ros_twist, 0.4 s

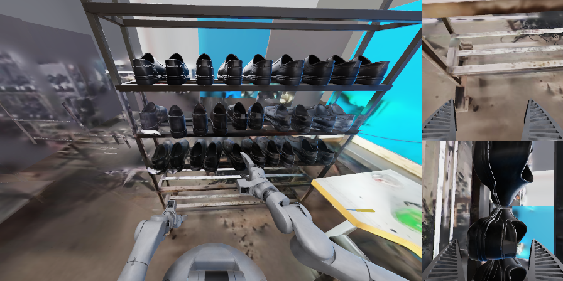R 537 -149 84, 94 17 -28, 28 5 96, 119. L 438 234 -281, 52 0 -86, -1 -100 -1, 119. Base. Camera 44 25 559, 84 0 -54, 0 -100 1

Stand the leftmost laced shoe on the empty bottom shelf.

right_twist: {linear: {x: 0.013, y: -0.002, z: -0.011}, angular: {x: 0.01, y: -0.08, z: -0.01}}
right_gripper: {position: 0.119}
left_twist: {linear: {x: 0.000, y: 0.000, z: 0.000}, angular: {x: 0.00, y: 0.00, z: 0.00}}
left_gripper: {position: 0.119}
cmd_vel: {linear: {x: 0.000, y: 0.000}, angular: {z: 0.000}}
